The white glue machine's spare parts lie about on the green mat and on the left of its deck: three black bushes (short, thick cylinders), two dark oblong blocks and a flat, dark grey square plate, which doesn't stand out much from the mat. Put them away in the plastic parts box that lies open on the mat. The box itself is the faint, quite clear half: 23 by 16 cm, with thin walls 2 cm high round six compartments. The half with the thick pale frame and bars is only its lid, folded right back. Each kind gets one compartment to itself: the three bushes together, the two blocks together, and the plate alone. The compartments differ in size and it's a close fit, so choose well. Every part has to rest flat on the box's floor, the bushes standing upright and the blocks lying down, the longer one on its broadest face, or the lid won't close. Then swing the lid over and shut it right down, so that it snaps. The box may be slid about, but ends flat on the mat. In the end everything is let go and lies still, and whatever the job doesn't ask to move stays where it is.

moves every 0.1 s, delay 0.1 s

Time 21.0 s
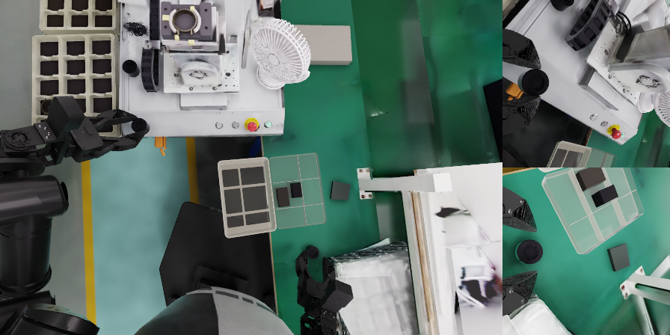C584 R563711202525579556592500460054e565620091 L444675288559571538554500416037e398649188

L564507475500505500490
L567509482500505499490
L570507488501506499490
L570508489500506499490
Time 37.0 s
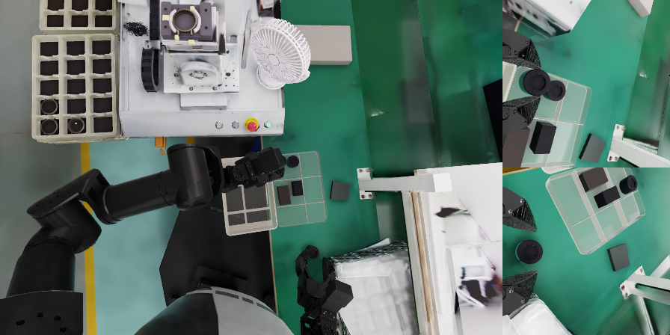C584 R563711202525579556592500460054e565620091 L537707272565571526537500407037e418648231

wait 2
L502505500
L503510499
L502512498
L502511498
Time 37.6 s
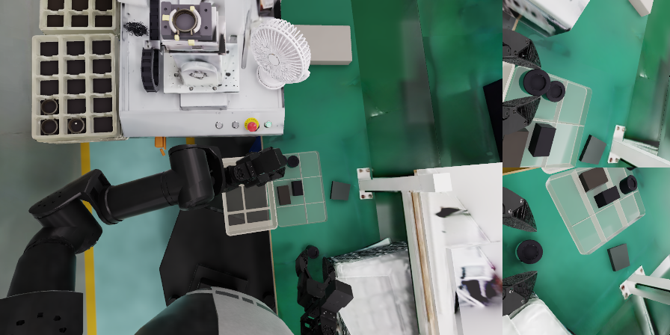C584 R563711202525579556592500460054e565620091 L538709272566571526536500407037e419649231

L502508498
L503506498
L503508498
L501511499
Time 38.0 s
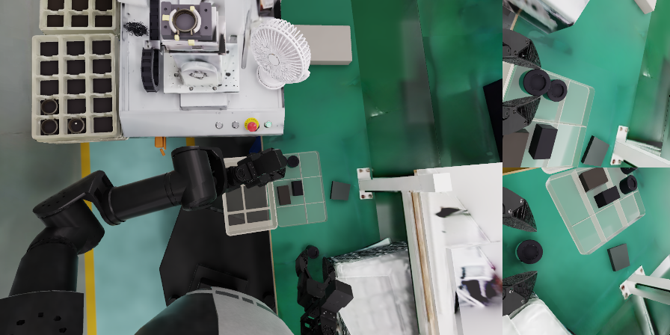C584 R563711202525579556592500460054e565620091 L538712272566571526536500407037e420649231

L499510498
L499509498
L500507498
L500506498
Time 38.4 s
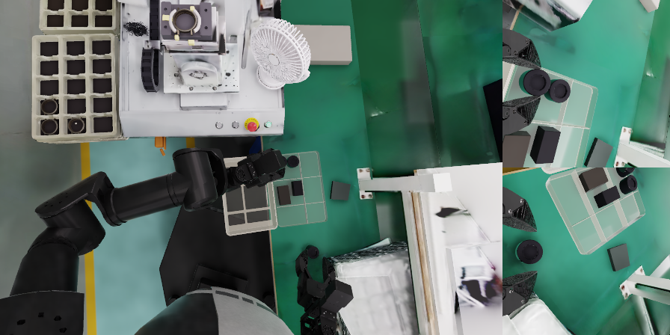C584 R563711202525579556592500460054e565620091 L538715272566571526536500407037e420650230

L500503498500501500514
L500502498500501500511
L499501499500500500508
L498501500
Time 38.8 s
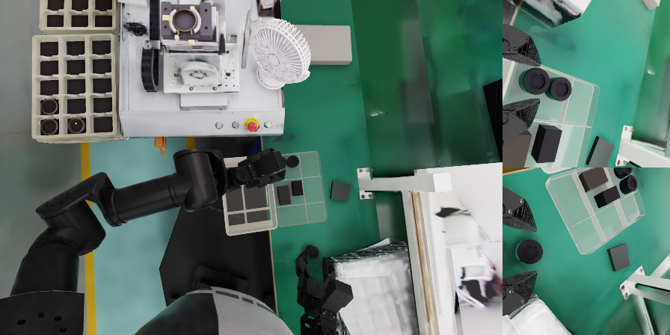C584 R563711202525579556592500460054e565620091 L539716272566571525536500407045e420650230

hold
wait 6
L502490499
L503480499500501500500
L525479491500507499506
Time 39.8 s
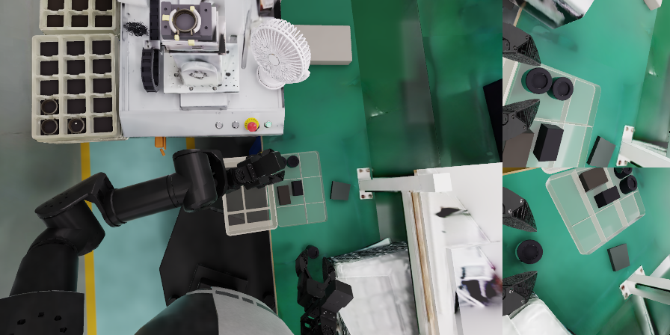C584 R563711202525579556592500460054e565620091 L538715271566571525536500407046e421650231

L544485484501513500506
L557494474500516500511
L559501473500517500508
L559505473500517500511e553497509
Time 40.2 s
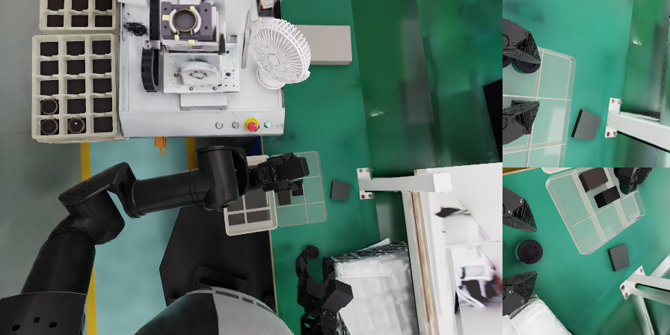C584 R563711202525579556592500460054e565620091 L555711264569571513519500402054e433649236

L559505473501517500508e556494506
L559504472500516500511
L557504474500516501508
L544503481501513501508
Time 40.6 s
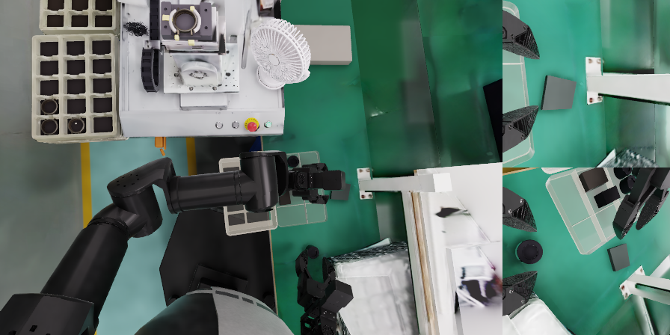C584 R563711202525579556592500460054e565620091 L578713253570571496495499400065e454646239

L533502486501509500505
L516502494501504500500
L506500498
hold
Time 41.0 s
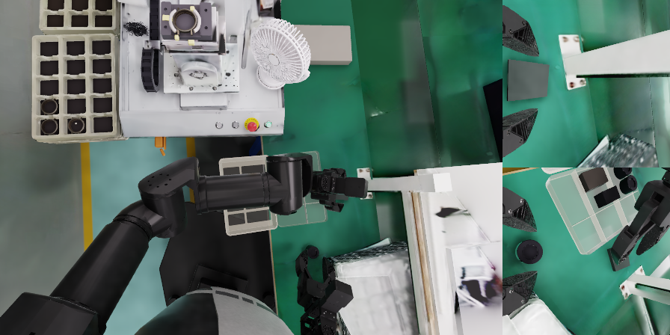C584 R563711202525579556592500460054e565620091 L589715248569572489485500401071e466642239

L501498501
L502498501
L501498500
hold
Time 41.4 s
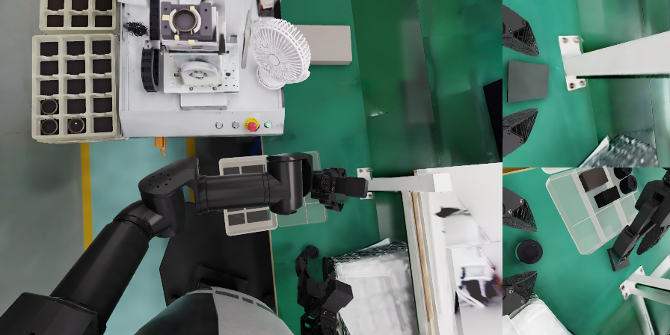C584 R563711202525579556592500460054e565620091 L589714248569572489484500401071e466642239

hold
hold
hold
L500506500
L500511500
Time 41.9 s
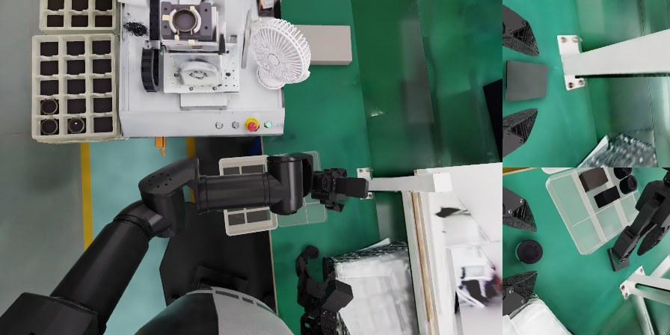C584 R563711202525579556592500460054e565620091 L589714248569572489484500401071e467642239

L500515499
L500515497
L499512497
L500509497
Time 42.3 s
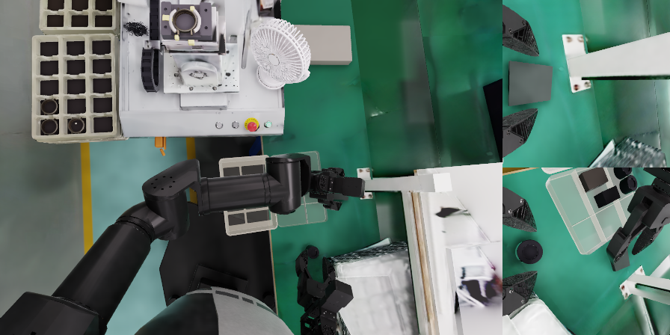C584 R563711202525579556592500460054e565620091 L589719249569572490484501401071e468642238

L500505498e503496503
L500503497e502496504
L500501502501501501471
L499501501500500501471
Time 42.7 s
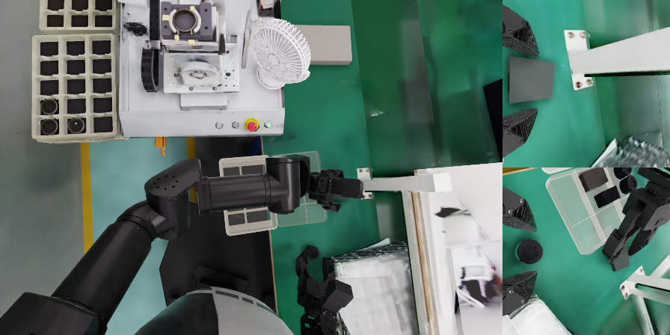C584 R563711202525579556592500460054e565620091 L589721248569572489484500401069e468642238

L501500500500500500477
L501500499500500500487
L500500499500500500487
L500500499499500500487
hold
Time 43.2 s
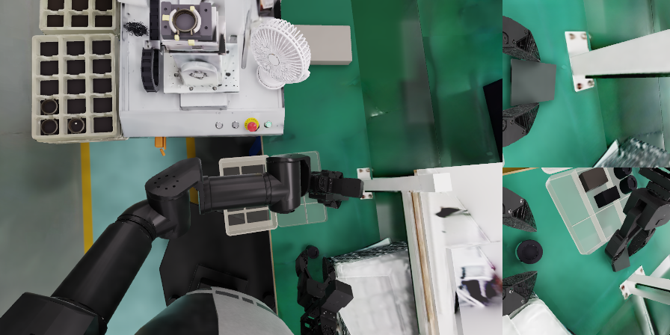C584 R563711202525579556592500460054e565620091 L589721248568572489484500401056e468642239

hold
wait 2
L500490500
L500480500
L485471503501495499490
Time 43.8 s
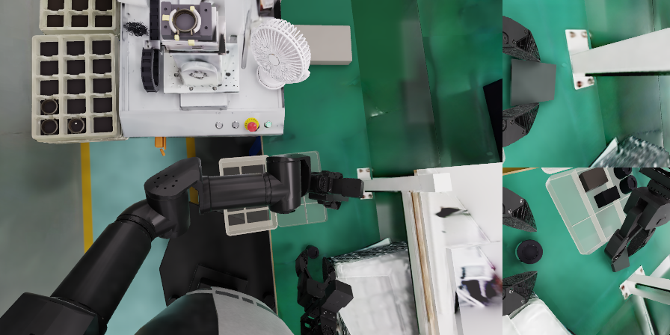C584 R563711202525579556592500460054e565620091 L589719247568572488484499401056e466642239

L469469506501489499490
L453485504500485500490
L447498504500483499490
L454505501499487500490
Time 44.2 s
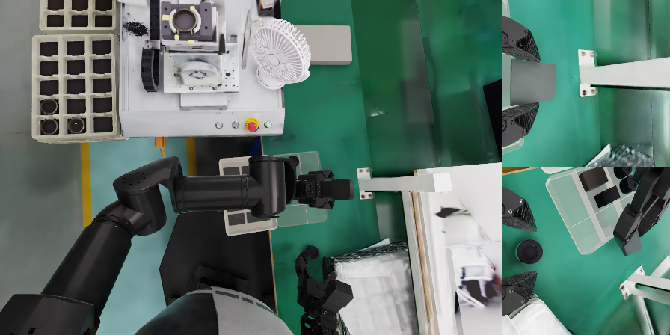C584 R563711202525579556592500460054e565620091 L576711250569572502502501400056e453646239

L465504500499490500490
L485499500500495499490
L494501499
hold
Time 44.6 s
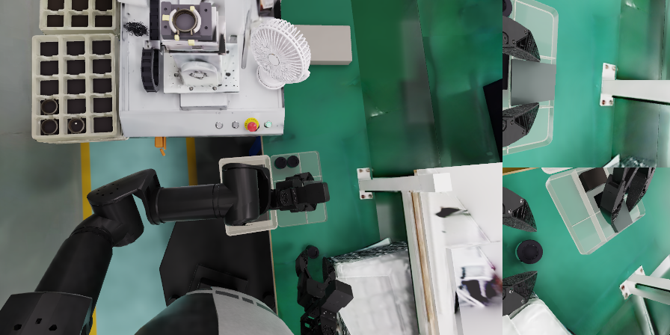C584 R563711202525579556592500460054e565620091 L564712249569572509513500401056e441651234

hold
L500503501499500507490
L501506501498500513490
L504505502499500513490
L503507502499500511490
